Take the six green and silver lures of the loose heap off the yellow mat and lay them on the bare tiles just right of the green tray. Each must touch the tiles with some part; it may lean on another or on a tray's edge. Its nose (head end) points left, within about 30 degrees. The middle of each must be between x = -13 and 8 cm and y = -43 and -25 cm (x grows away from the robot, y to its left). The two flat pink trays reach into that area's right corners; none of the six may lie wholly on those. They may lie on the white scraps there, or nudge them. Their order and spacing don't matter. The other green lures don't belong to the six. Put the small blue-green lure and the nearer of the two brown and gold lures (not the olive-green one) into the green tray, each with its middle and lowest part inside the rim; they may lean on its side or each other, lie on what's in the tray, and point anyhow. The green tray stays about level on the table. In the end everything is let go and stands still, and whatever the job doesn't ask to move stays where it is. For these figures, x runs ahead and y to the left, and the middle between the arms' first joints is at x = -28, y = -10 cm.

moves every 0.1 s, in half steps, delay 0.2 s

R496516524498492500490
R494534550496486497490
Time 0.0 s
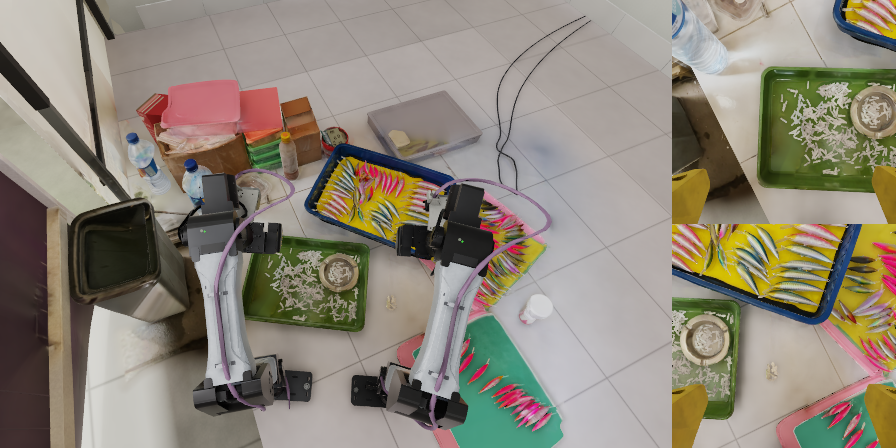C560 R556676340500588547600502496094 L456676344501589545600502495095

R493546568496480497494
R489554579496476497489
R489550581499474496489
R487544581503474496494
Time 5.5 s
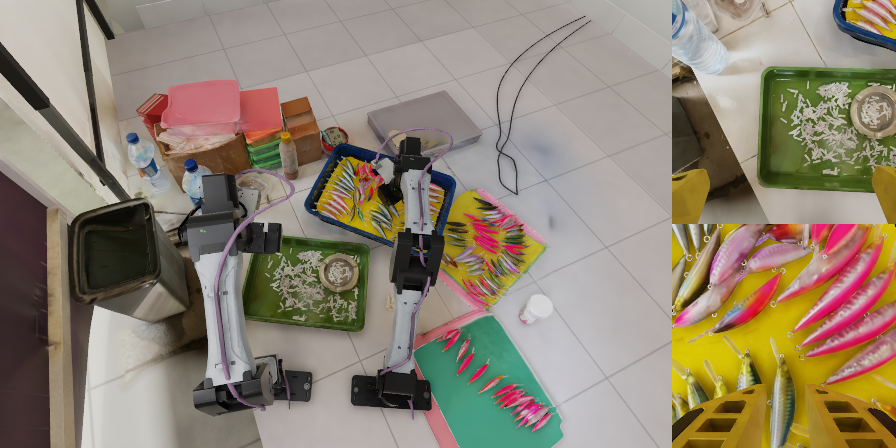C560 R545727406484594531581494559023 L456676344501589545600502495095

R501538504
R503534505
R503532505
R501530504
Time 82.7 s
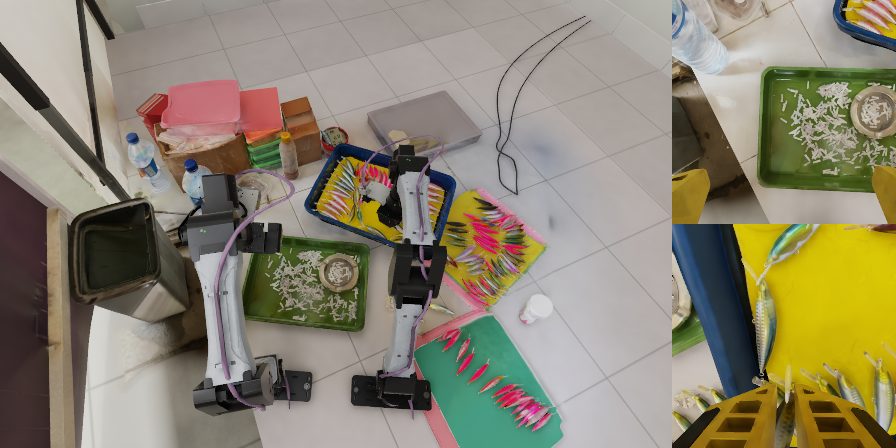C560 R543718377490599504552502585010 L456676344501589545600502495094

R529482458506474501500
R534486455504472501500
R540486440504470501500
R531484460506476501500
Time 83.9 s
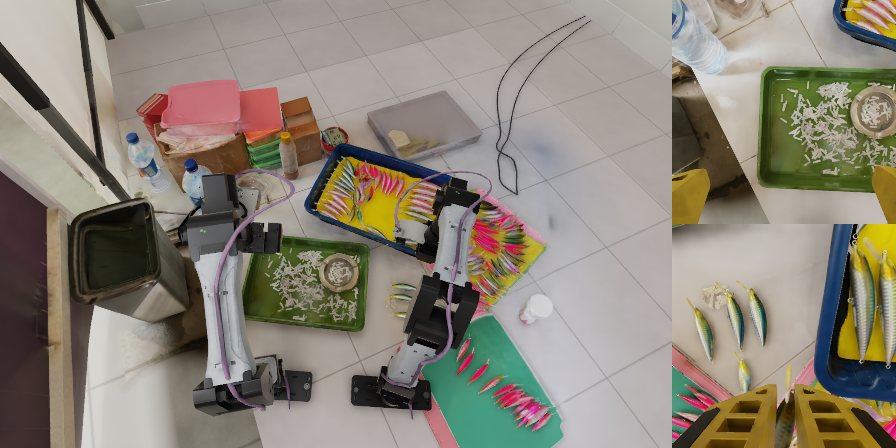C560 R562715349489599498529505596010 L456676344501589545600502495094

R529524474508478501500
R526540476508476499500
R530558466506474501500
R528570478508478499500
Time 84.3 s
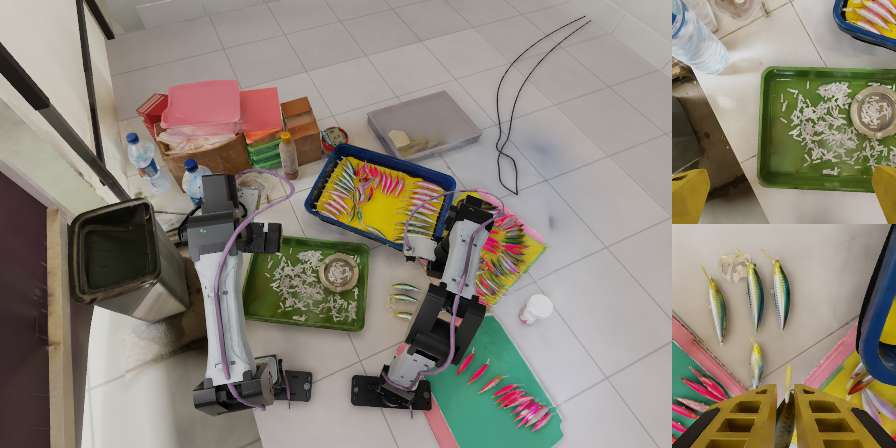C560 R567719340488599497522506597010 L456676344501589545600502495094

R521576497511478498500
R514580512512480498500
R511556520512484498500
R511552522511488498500
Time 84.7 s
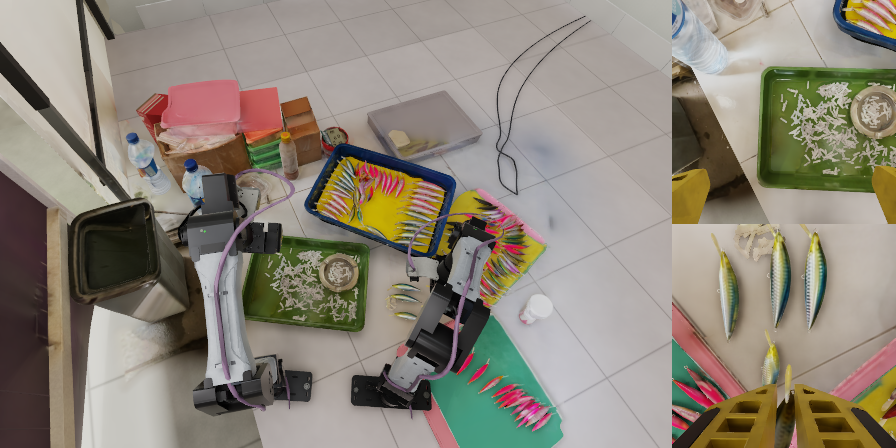C560 R570731332487599494514508599010 L456676344501589545600502495094

R509554520508492499500
R506560513504494501500
R504550511502494502500
R504542513504494501500
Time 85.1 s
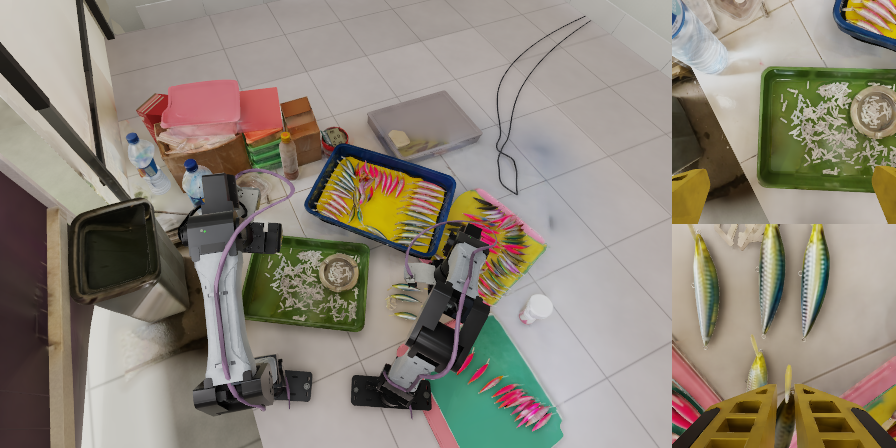C560 R571738334489599498510503599010 L456676344501589545600502495094

R504536513
R501538508
R501536506
R501532506
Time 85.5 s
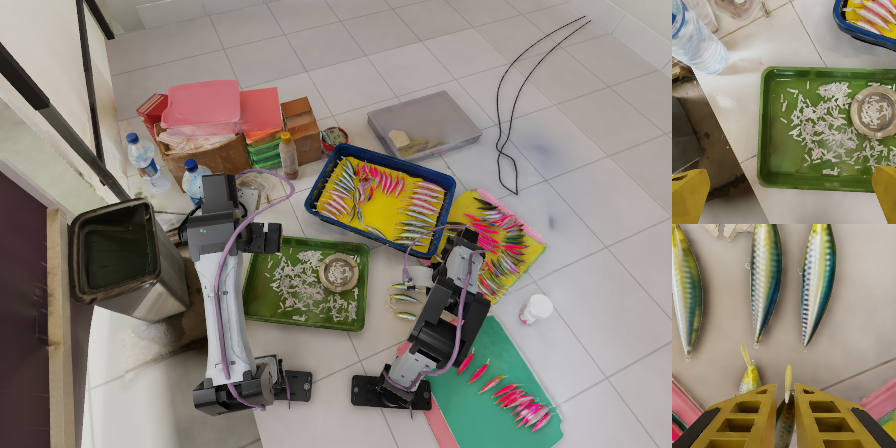C560 R571743334489599499509502600010 L456676344501589545600502495094

R501530506
R501530506
R499530504
R498526502497496504515
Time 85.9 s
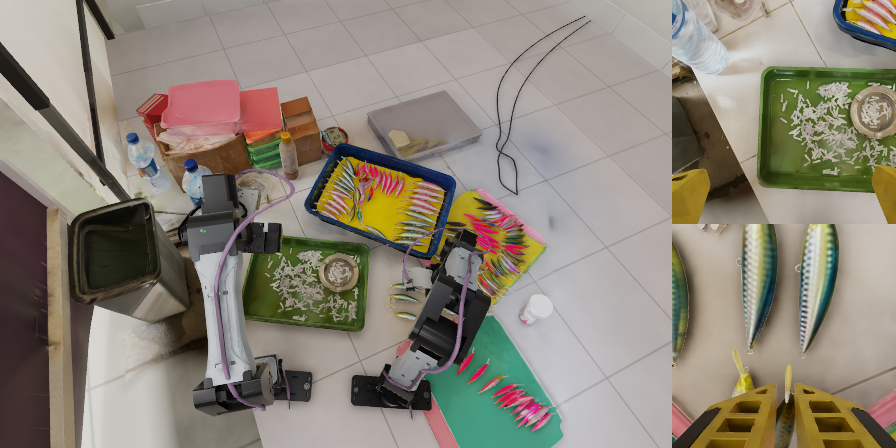C560 R571746335490599499509502600010 L456676344501589545600502495094

R498522502497496504515
R498518502497496504509
R498516502
R498516502
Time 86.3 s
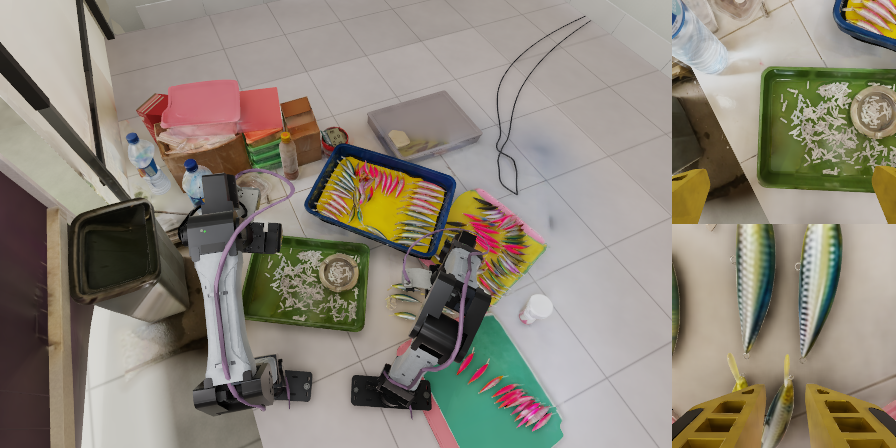C560 R571747335490599499509502600024 L456676344501589545600502495094

R498516502
R498512502
R498506502
R499500504
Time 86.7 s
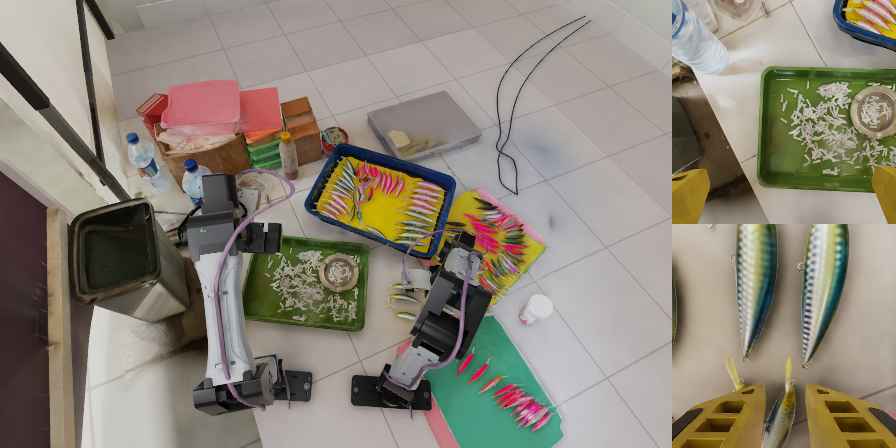C560 R571749335489599498508503600024 L456676344501589545600502495094

hold
hold
hold
hold
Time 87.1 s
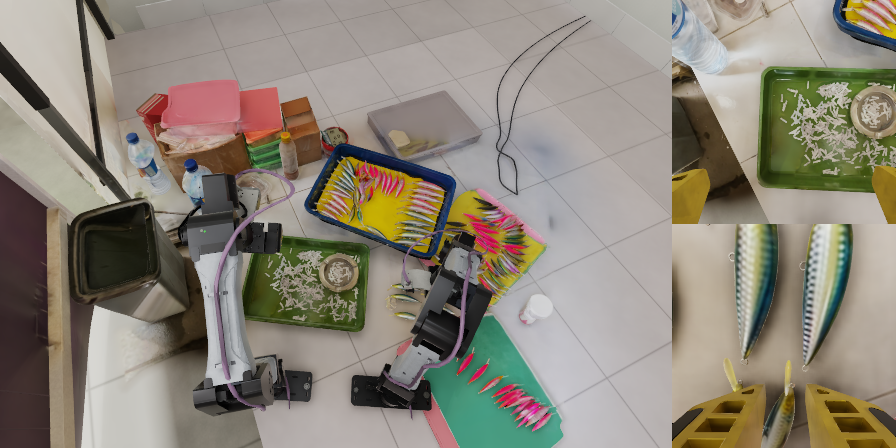C560 R571750335489599498507503600024 L456676344501589545600502495094

hold
R497464504
R499428504502502500500
R490388515502506500500
R478362521502510500500
R455362537500518502500
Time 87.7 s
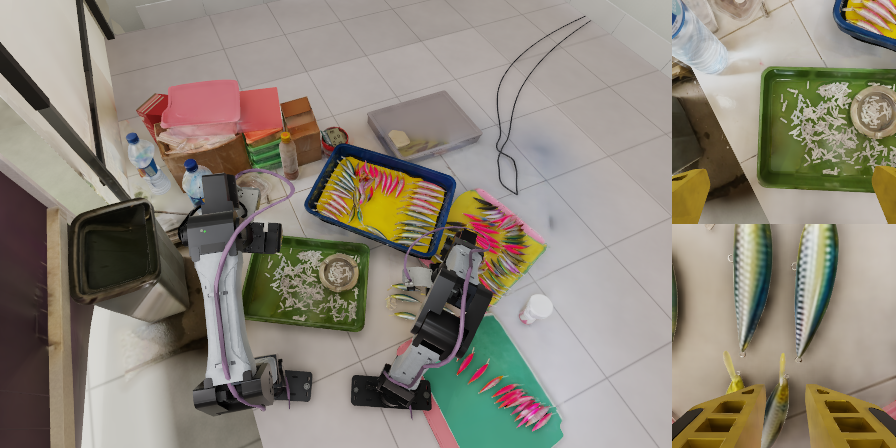C560 R572745336488599498507503600024 L456676344501589545600502495094

R431378548495522505500
R420414546492524509500
R425446540488526510500
R431472537486528510500
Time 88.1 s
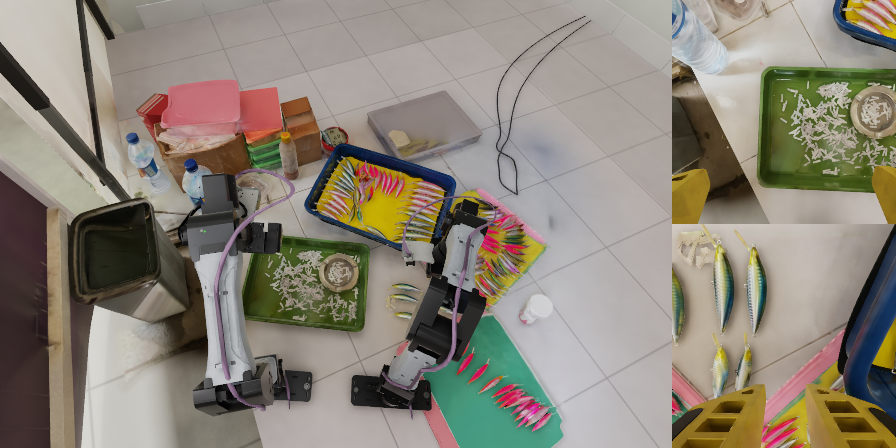C560 R568725347491599505511496599024 L456676344501589545600502495094

R454488521487522508500
R453488529491522505500
R451486539493522505500
R440486557497522504500
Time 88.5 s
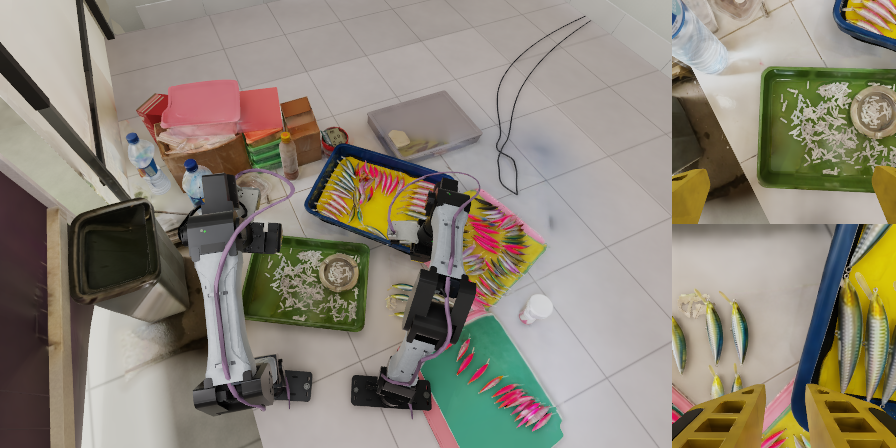C560 R558720355488599502519500598024 L456676344501589545600502495094

R452490543497518504500
R453494541497518504500
R452496545495520503500
R443496562497522504500
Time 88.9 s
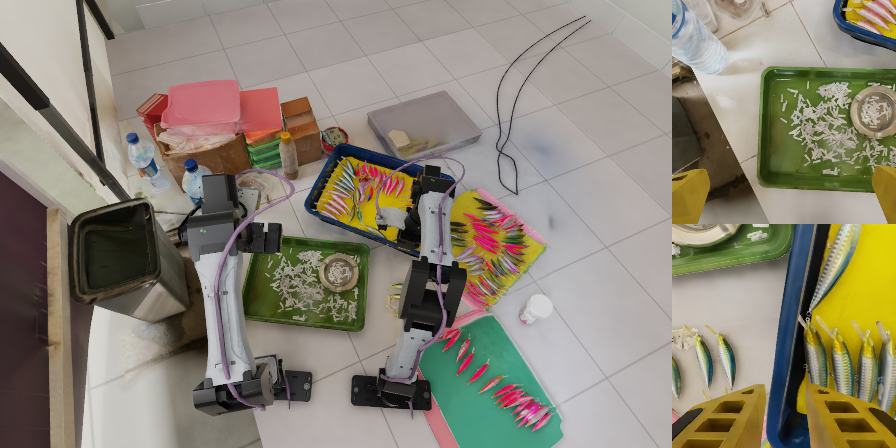C560 R551719363487599503525501597024 L456676344501589545600502495094

R450498545497516504500
R451498541497518504500
R455496539497518504500
R456496547500518502500
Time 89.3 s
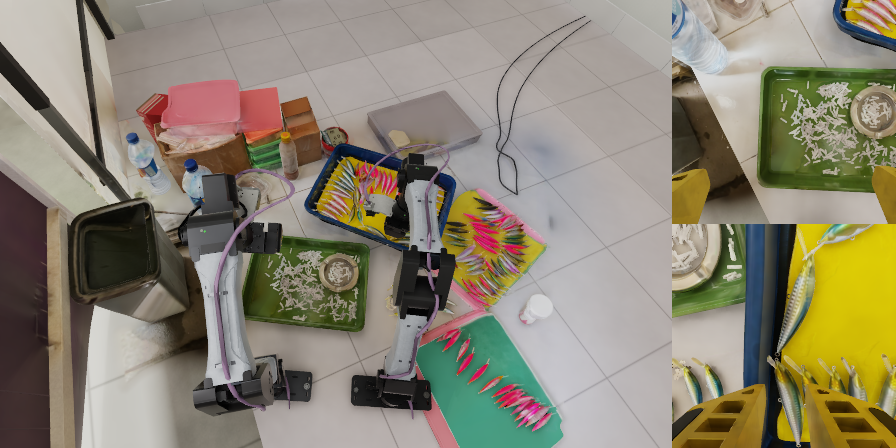C560 R543719373486599503531501595024 L456676344501589545600502495094

R455500541498516502500
R466500523496514501500
R475506514496512501500
R483512507496510501500
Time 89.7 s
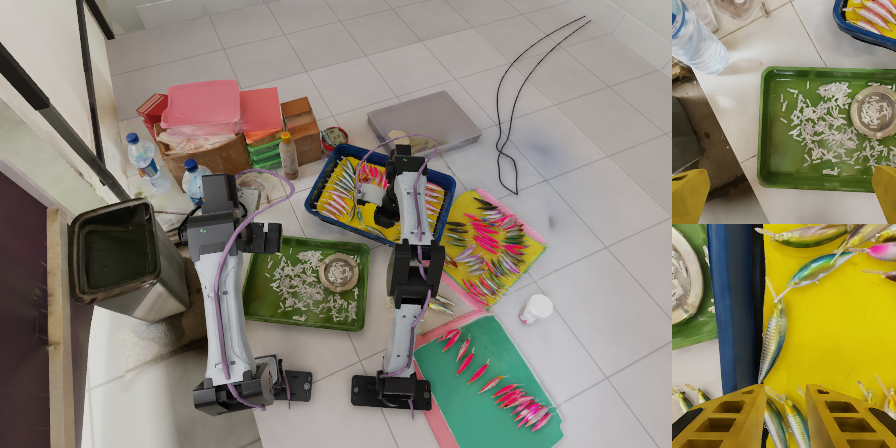C560 R537719380485599505536501593024 L456676344501589545600502495094

R483516507498508502500
R482516511500506502500
R482516513
R481518515
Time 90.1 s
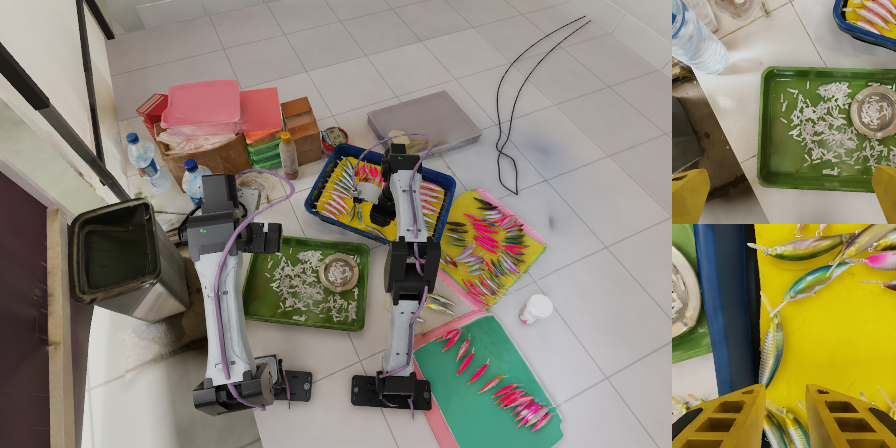C560 R536721382485599504539503592024 L456676344501589545600502495094

R483520516500506500500
R482520513
R486516512
R488506510
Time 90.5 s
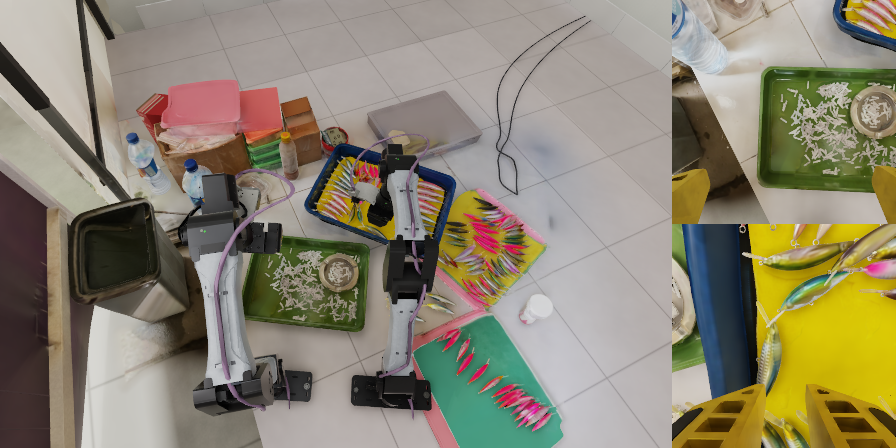C560 R534723383485599503540503592024 L456676344501589545600502495094

R492502509
R492502509
R493502507
R493502507
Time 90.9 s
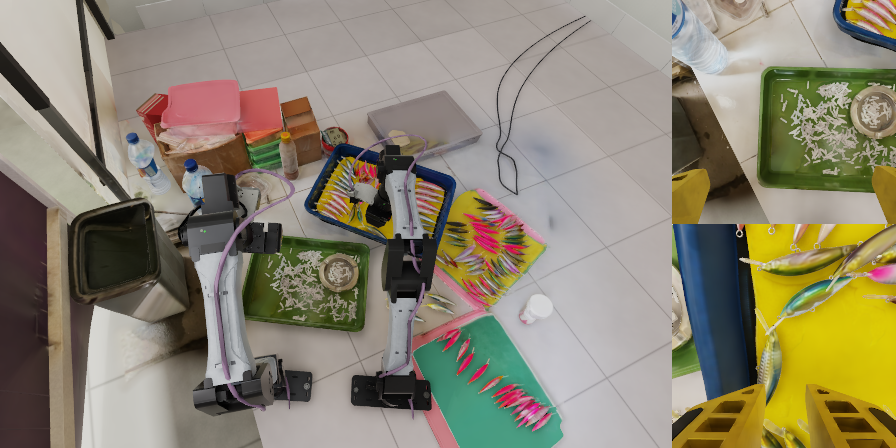C560 R533724383485599503540504591024 L456676344501589545600502495094

R495502507
R497502504
hold
hold
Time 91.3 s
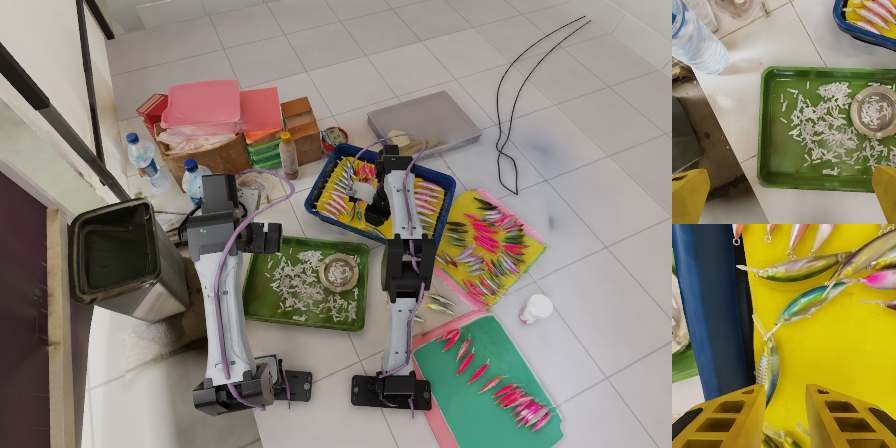C560 R533724384485599504541503591024 L456676344501589545600502495094

hold
R493512503496496501500
R489520504493494503500
R489526504491494505500
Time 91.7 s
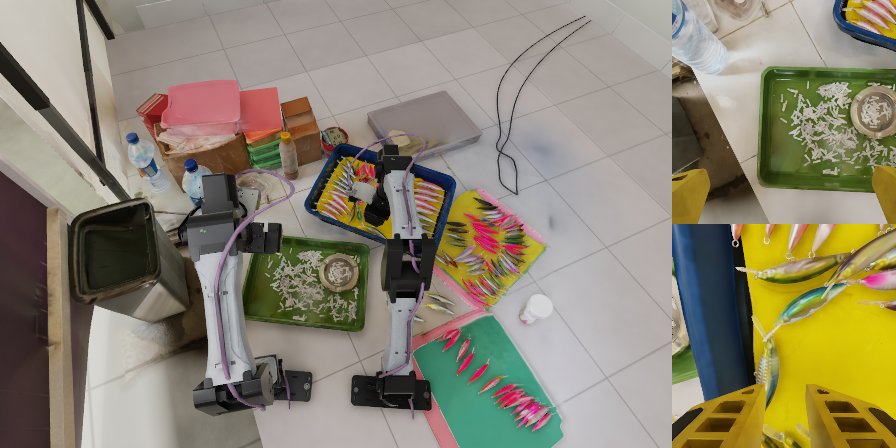C560 R532724384485599504542503591024 L456676344501589545600502495094

R491524494489494506500
R493518491491494507500
R496514489495494505500
R497510491497496504500
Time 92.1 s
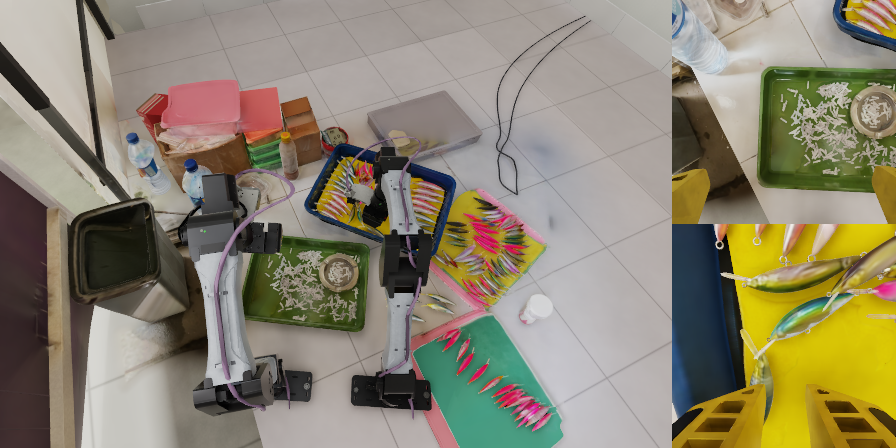C560 R531730385484599500541507591024 L456676344501589545600502495094

R497512491499496504500
R497508493
R498504498
R498500498
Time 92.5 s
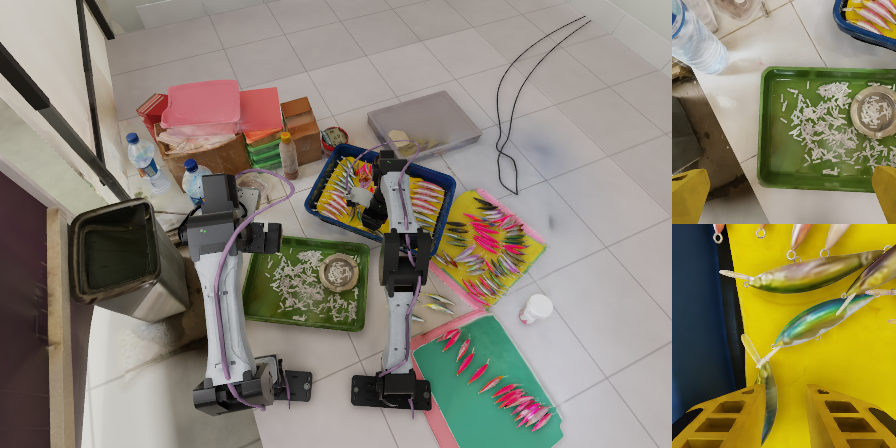C560 R531733384483599497541509591024 L456676344501589545600502495094

R499502496
R502502498502500502500
R504502501504502503500
R509502506504508501500
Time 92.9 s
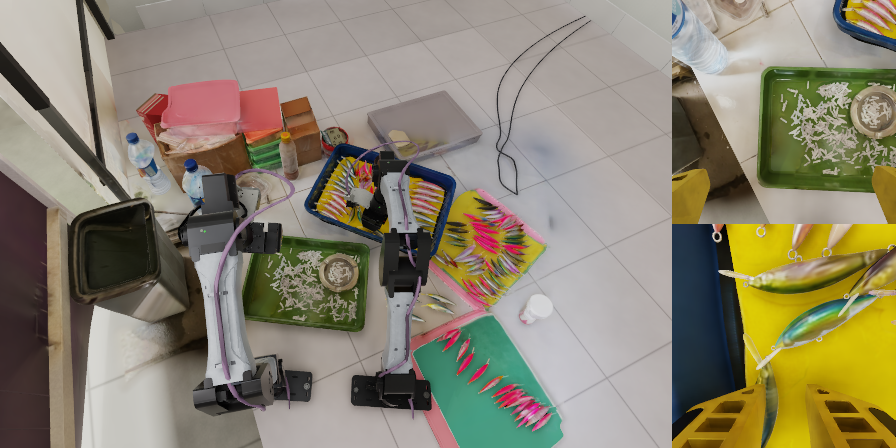C560 R531733384483599498541509591024 L456676344501589545600502495094

R513500510506512499500
R516500515508516499500
R519500519511518498500
R519500519511516496500
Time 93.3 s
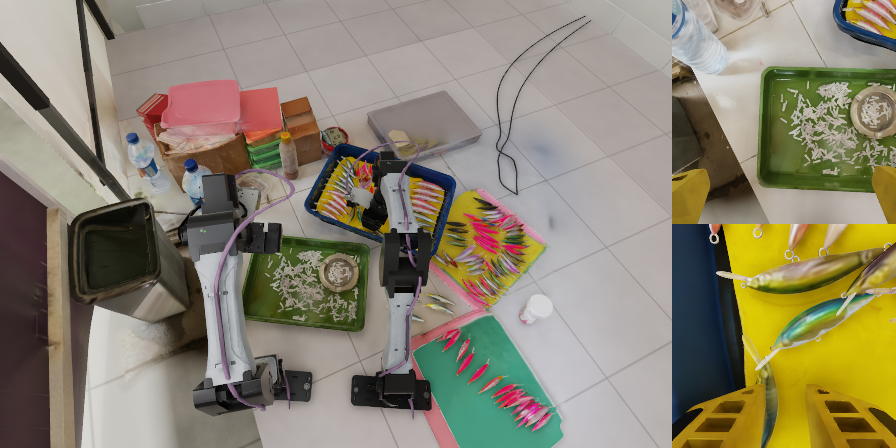C560 R531733384483599498543509590024 L456676344501589545600502495094

R522500524513518494500
R526500527515518494500
R528500529515518492500
R527500523511514494500
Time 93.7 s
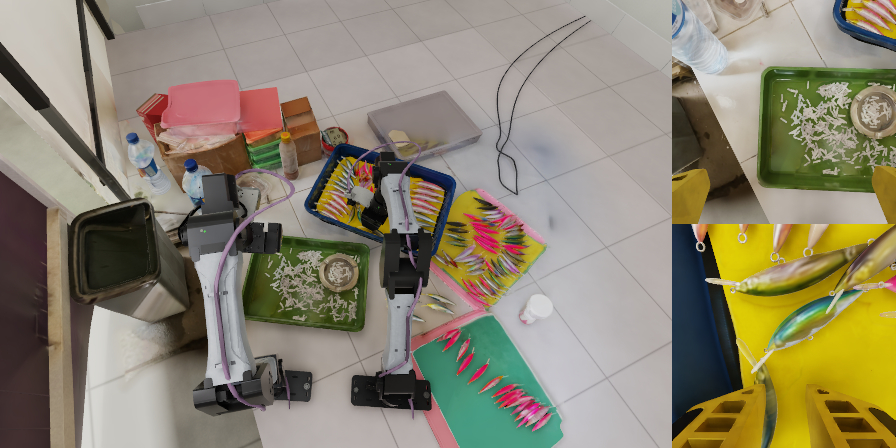C560 R531733385483599501549507587024 L456676344501589545600502495094

R524498512507510493500
R519494505505506497500
R516494501
R516492499
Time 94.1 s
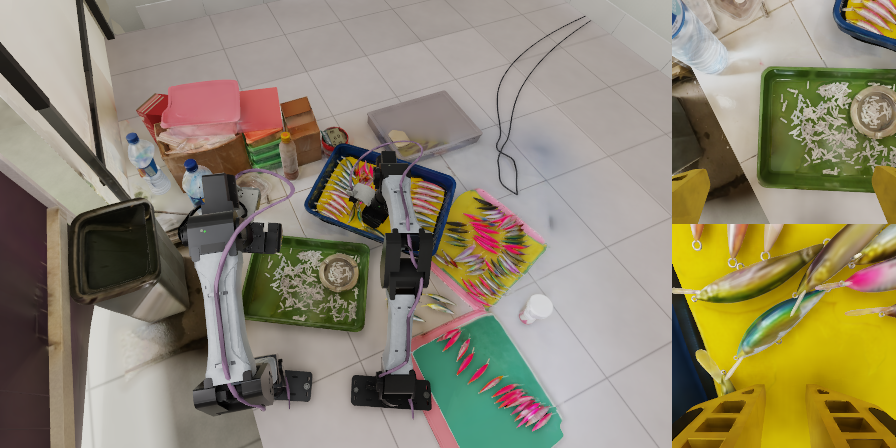C560 R533734388485599507554502584024 L456676344501589545600502495094

R514492498
R512490500
R508488501
R504488501
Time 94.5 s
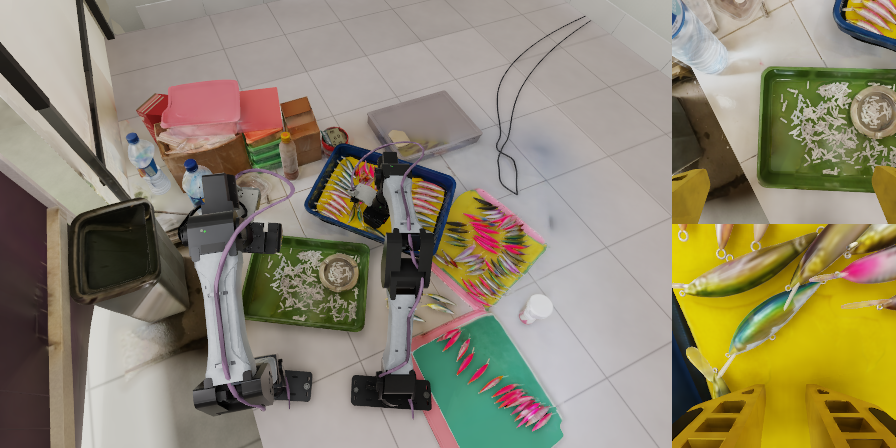C560 R534735388486599507555502583024 L456676344501589545600502495094

R502488500
R502488500
R500488500
R500488500
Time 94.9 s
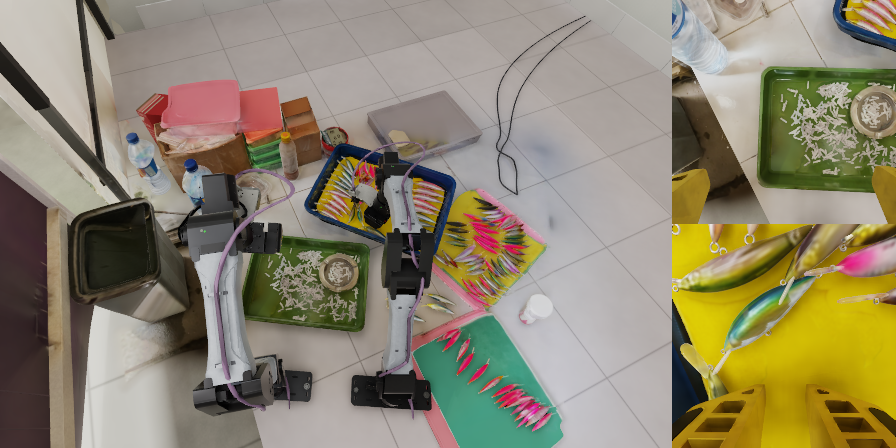C560 R535735388486599507555502583024 L456676344501589545600502495094

R498492500
R498496500
hold
hold
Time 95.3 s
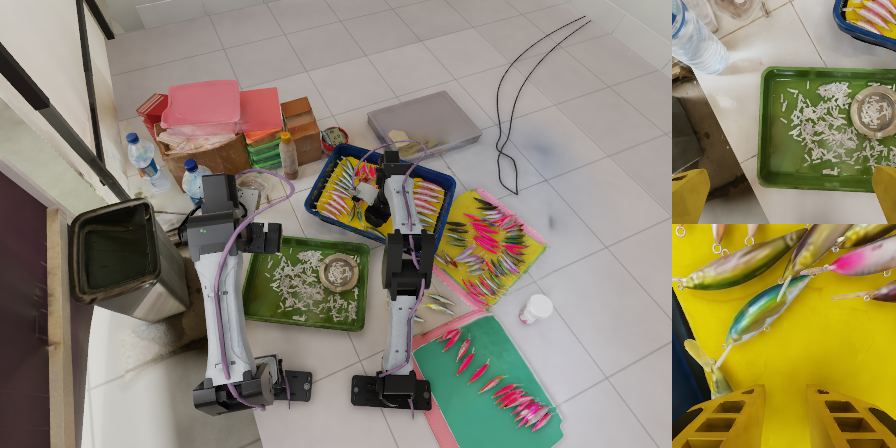C560 R535733388487599508555501583024 L456676344501589545600502495094

hold
R498486500
R496468499499498504500
R490466498500492514500
R484472497500488524500
R480488489499484532495
R474494486498480534495
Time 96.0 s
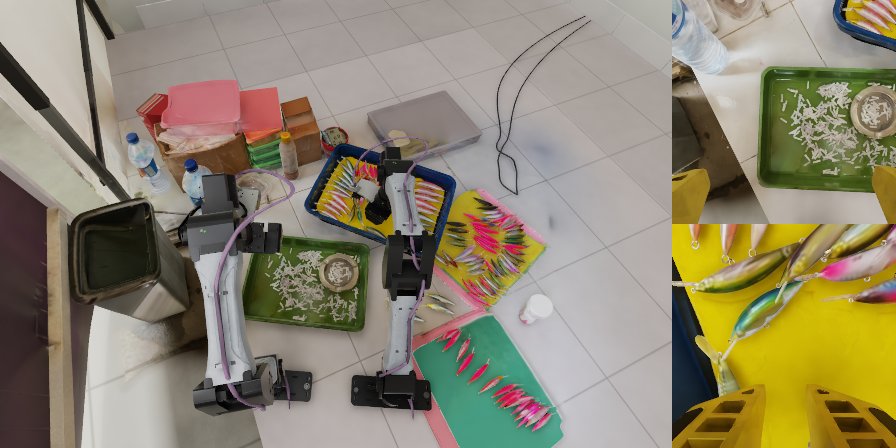C560 R535729389484598510555501584024 L456676344501589545600502495094

R470496487500478536494
R464496484498476538500
R464500482498476540500
R464502482496474540500
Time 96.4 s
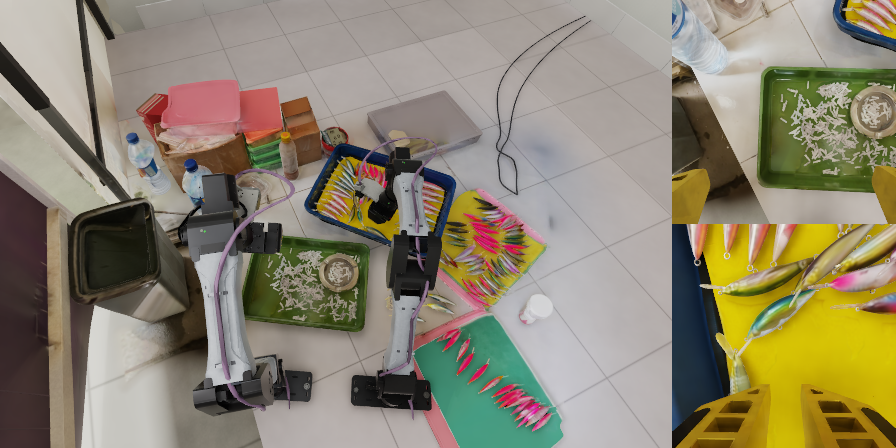C560 R534728388470595509549507587017 L456676344501589545600502495094

R466510484494476538500
R468518485492476537500
R472526487491480531500
R474532486489480531500
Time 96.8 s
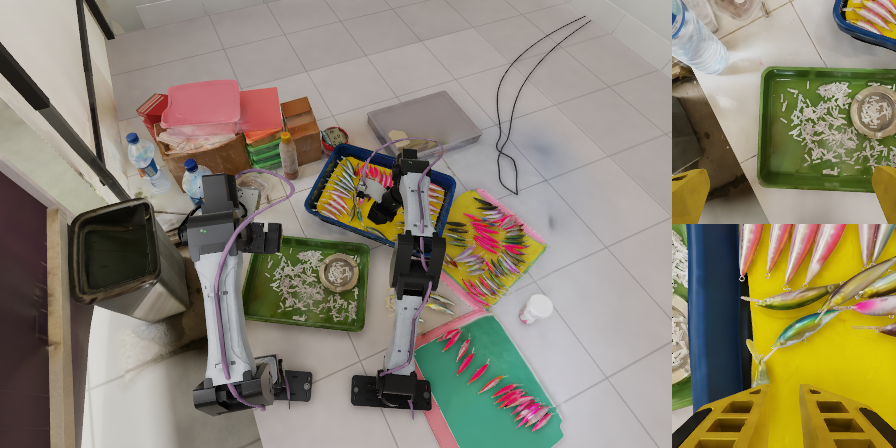C560 R531725386456589506539513591016 L456676344501589545600502495094

R474532486489480531500
R476528488489482529500
R482524489490486523500
R484520489491490517500
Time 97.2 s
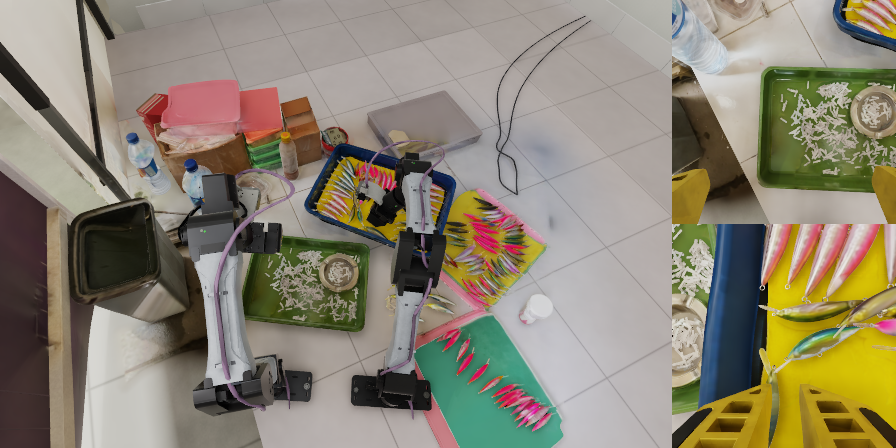C560 R528727385446584500530519594016 L456676344501589545600502495094

R487516492492494513500
R487518494492496511500
R489518494492498509500
R491518494493498507500
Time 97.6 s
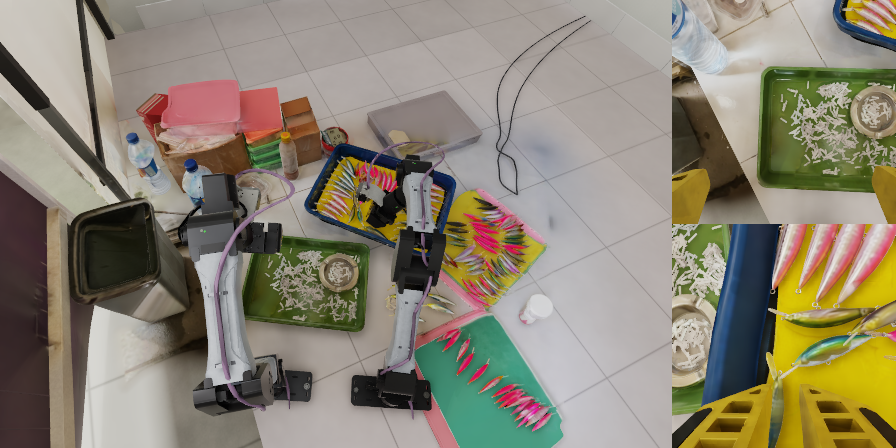C560 R527727384442581498525521595016 L456676344501589545600502495094

R495514495495498505500
R496508497
hold
hold
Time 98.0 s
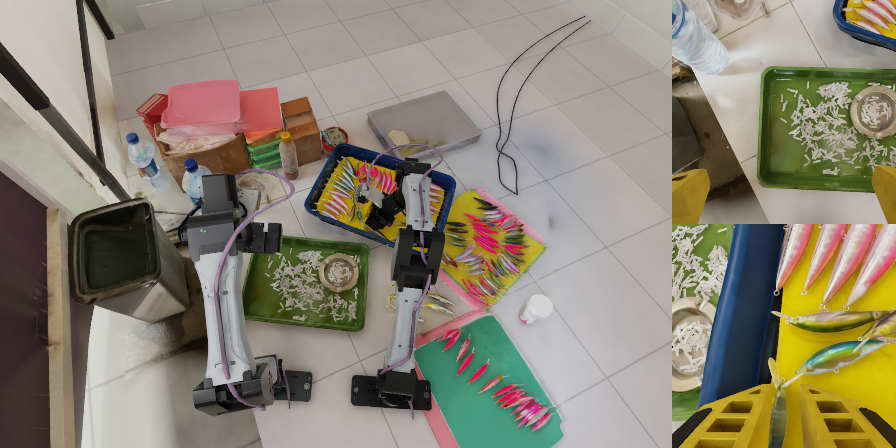C560 R526730384439579495523524594016 L456676344501589545600502495094

hold
hold
R502504500498500500500
R500508498
R501514496496498501500
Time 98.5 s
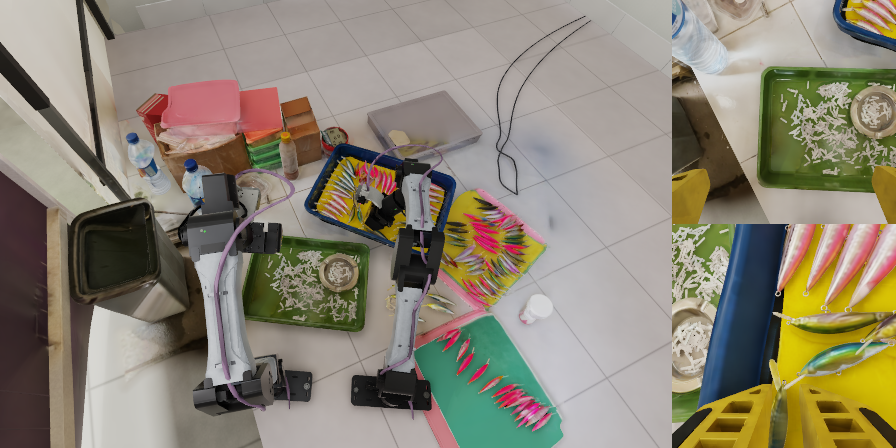C560 R526730384439579494523525594016 L456676344501589545600502495094

R501518494494496501500
R501520494494496501500
R501518496
R501510496
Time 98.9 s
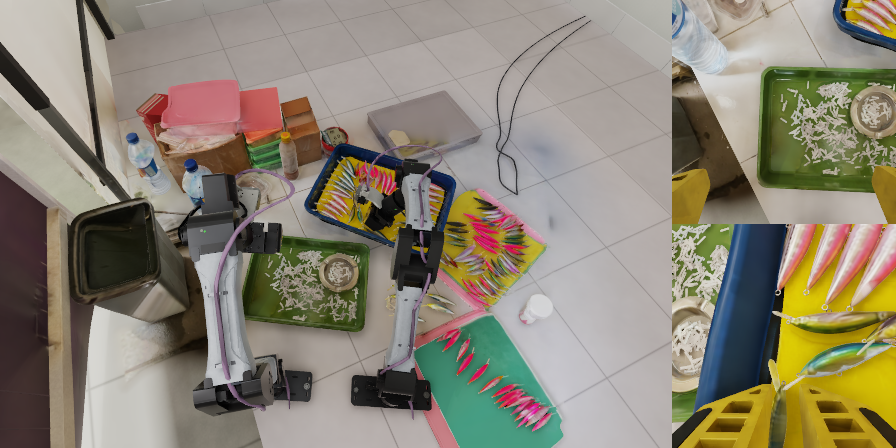C560 R526731383438579493522525594016 L456676344501589545600502495094

R501508496
R501508496
R501508496
R501508496
R501508496
R501508496
R500506498
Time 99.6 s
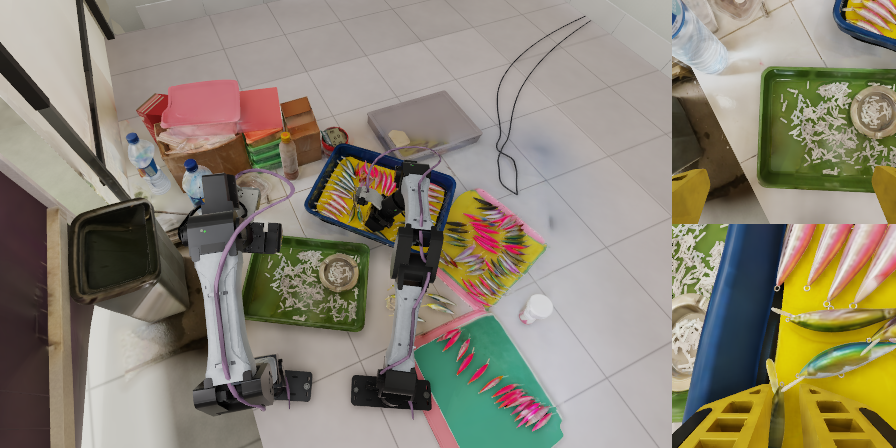C560 R526732383438578491521527594016 L456676344501589545600502495094

hold
hold
hold
R503500505502502498500
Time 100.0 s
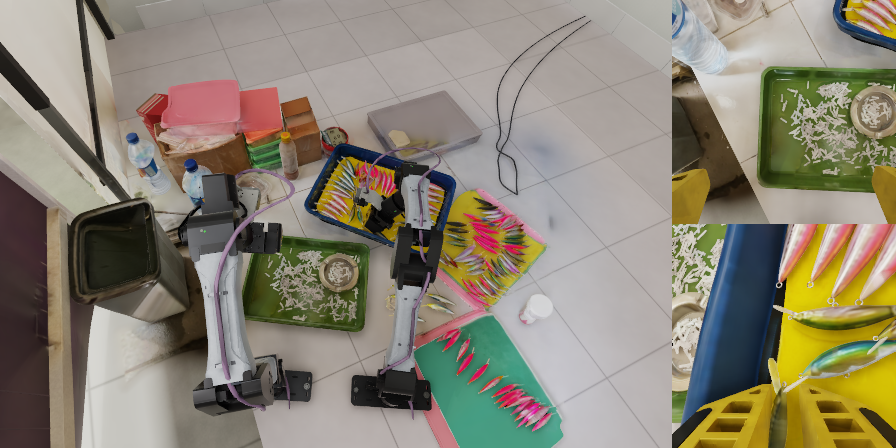C560 R526733383438578491521528594016 L456676344501589545600502495094

R505500507504506499500
R509500510507510497500
R512500512509512493500
R518500515510516489500
R519500517508518487500
R521500520508518487500
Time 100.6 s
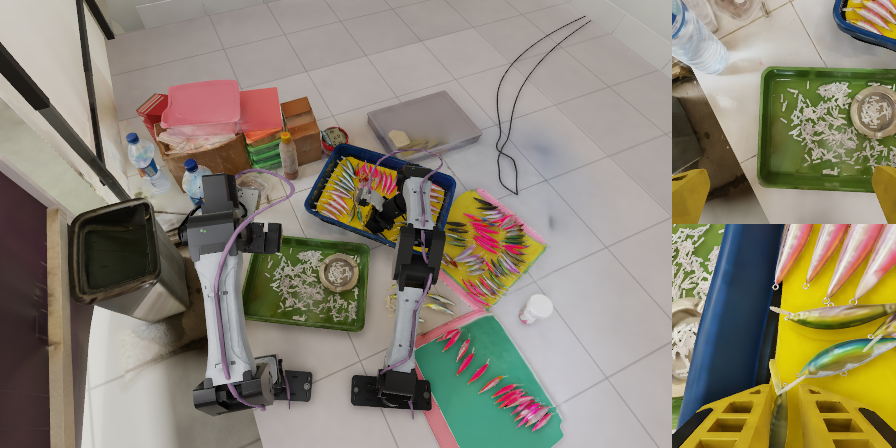C560 R526733383436576495523526594016 L456676344501589545600502495094

R523500520508520485500
R523500518508516485495
R523500518508512487495
R522500516506508487494
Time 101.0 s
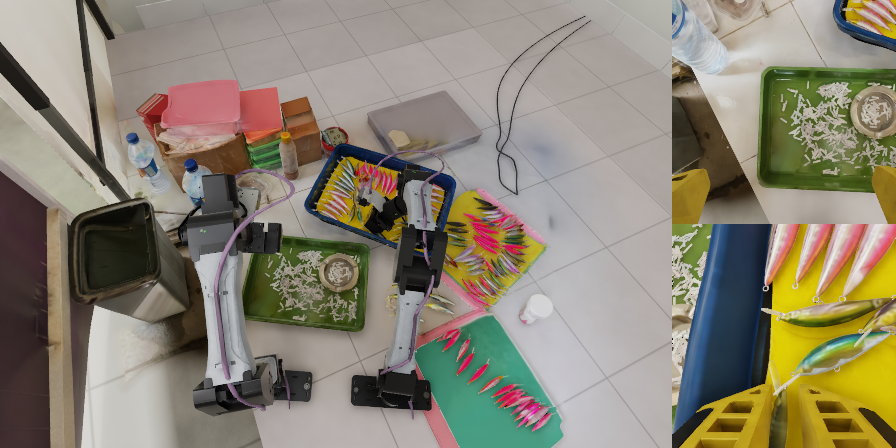C560 R526733384436577500530524592015 L456676344501589545600502495094

R520500511506506487495
R520500511504504487495
R520500511506504487495
R519500509504504487495
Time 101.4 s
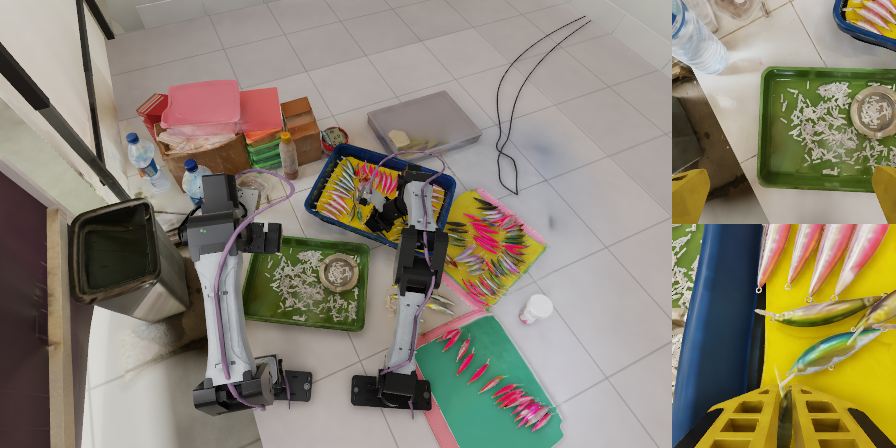C560 R527733384436577502532524592007 L456676344501589545600502495094

R517498509506502489495
R513498506503502492495
R506498501500500498506
hold
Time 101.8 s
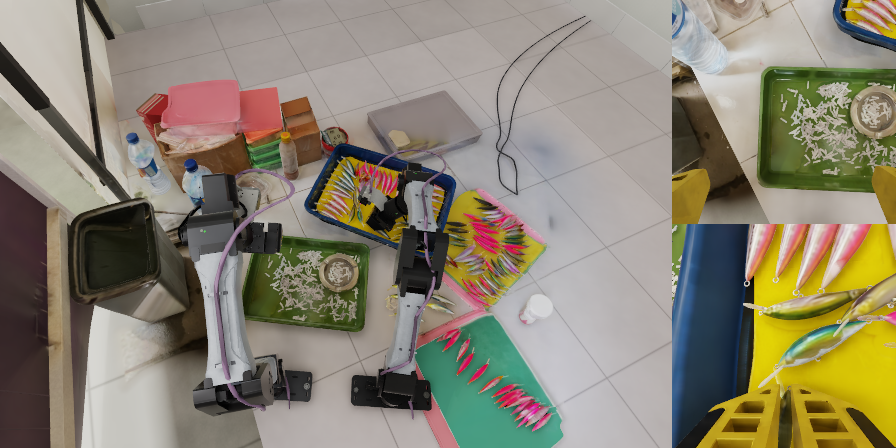C560 R529733386440580505535520592006 L456676344501589545600502495094

R496498497
hold
R499498504502502500500
R501498508504506499500
R502500514507508497500
R503498519509512495500
